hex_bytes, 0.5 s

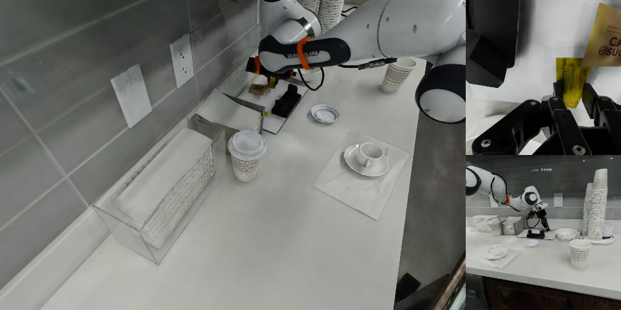R 154 534 865, 13 93 35, -93 -1 37, 26. Camera 576, 0 74 67, 100 -1 0

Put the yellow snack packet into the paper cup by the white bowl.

8007FB801800800800FFE
